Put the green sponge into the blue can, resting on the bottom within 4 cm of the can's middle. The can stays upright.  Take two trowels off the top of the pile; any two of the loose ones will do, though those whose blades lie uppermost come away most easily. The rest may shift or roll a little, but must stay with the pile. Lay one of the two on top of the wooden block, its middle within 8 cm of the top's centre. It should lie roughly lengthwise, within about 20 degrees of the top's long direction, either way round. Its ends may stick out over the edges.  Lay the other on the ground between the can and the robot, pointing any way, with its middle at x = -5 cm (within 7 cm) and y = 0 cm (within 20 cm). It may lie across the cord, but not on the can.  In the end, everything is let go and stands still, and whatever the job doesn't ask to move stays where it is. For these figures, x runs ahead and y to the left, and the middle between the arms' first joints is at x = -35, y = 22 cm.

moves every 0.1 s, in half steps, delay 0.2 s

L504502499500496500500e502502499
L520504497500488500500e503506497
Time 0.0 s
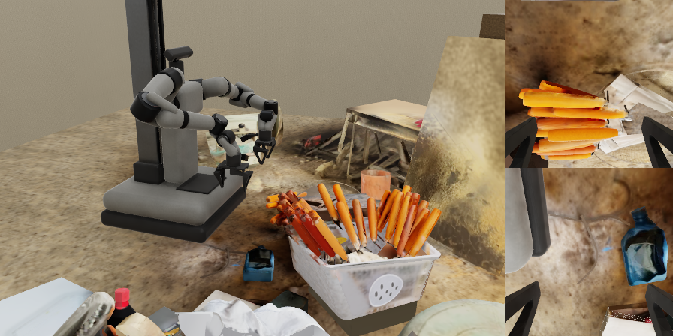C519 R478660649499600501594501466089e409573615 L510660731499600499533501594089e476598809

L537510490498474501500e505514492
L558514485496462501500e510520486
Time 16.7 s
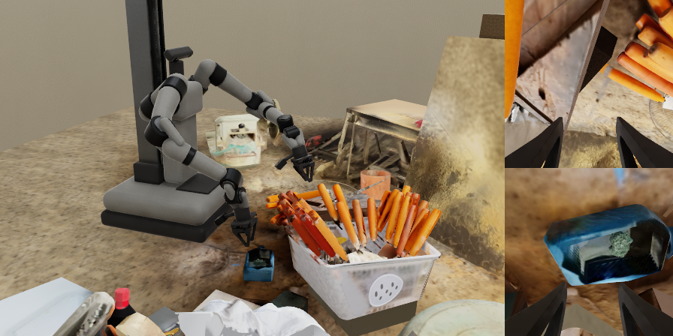C519 R492696611521598493534499594044e418592614 L552660671531593478481529594045e499599764

R454458464 L486532576502478516500
R456458463 L488532577502476516500
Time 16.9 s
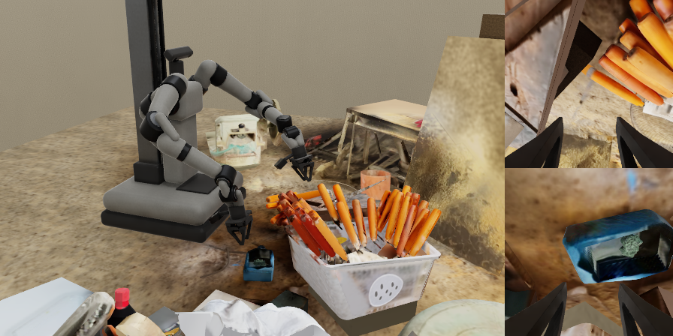C519 R487693607520598494534499594044e415588613 L551663678528594481471527592045e498600769

R454460464501500504500 L490534576501476515500
R451460461 L489532574501476515500
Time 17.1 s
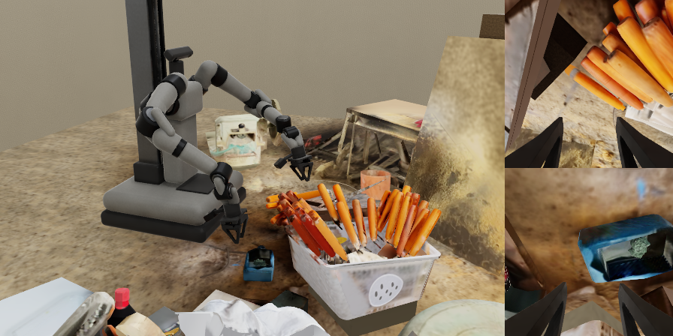C519 R483689603519598494534499594044e412584613 L550665685524595483463525589045e497600774

R471474474 L490534572502476516500
R488488492 L494536569502476516500
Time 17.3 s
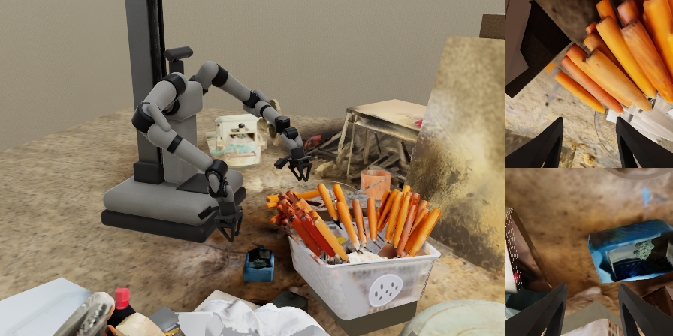C519 R478685600518598495534498594044e409581613 L549669693521597485455523586045e496600778

R499496503 L497536567501476515500
R502498506 L495536566499476515500
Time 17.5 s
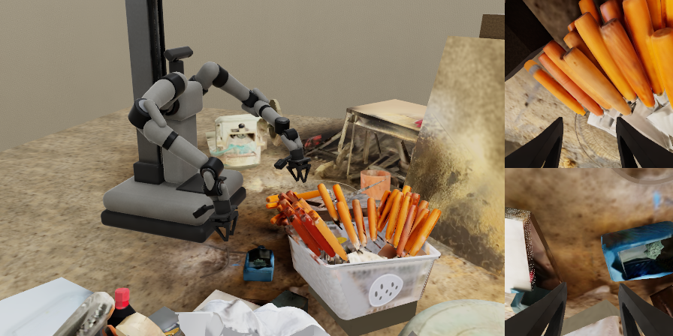C519 R475683596517598494535500593044e407578613 L548673700517598488447519582045e494600782

R504498505 L494538564499476513500
R504498505 L494536564499476513500
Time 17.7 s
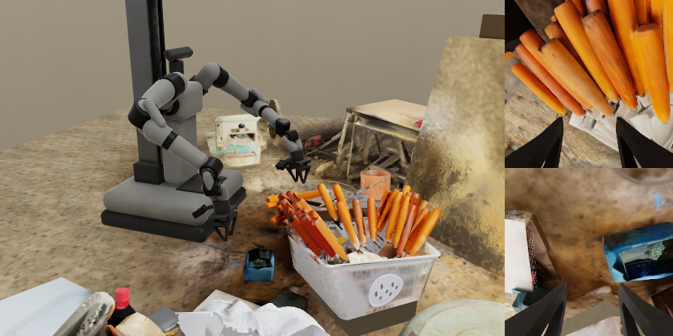C519 R475683596517598494536500593044e407578613 L548676706512599490439516578045e493600784

R503498503 L492538565499476515500
L495538566500476513500
